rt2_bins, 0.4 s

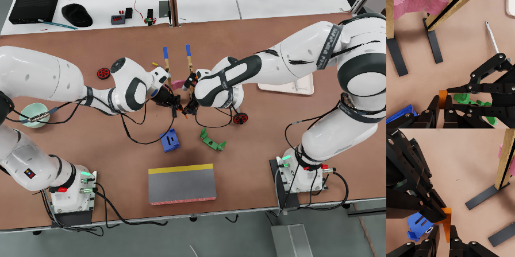R 248 -14 148, -1 53 -85, 87 -41 -27, 19. L 258 20 171, 1 -51 -86, -22 -84 50, 12. Camera -264 -18 1050, 42 -2 -91, -8 -100 -1

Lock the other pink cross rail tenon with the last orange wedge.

0 128 128 128 128 128 128 198 128 128 128 128 128 128 254
